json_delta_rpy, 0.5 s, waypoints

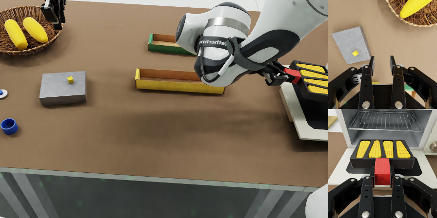R 428 -366 128, 7 -91 -41, -100 -8 1, 27. L 559 286 171, 0 0 -100, 100 -5 0, 35. Camera -246 -17 721, 66 -1 -75, 3 -100 4

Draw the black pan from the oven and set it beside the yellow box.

{"right": {"position": {"x": -0.5, "y": 2.9, "z": 3.6}, "rotation": {"roll": -0.9, "pitch": -0.5, "yaw": -2.1}, "grip": 0.00}, "left": {"position": {"x": -0.7, "y": -0.2, "z": 0.4}, "rotation": {"roll": -0.1, "pitch": 0.1, "yaw": -0.3}, "grip": 0.41}}
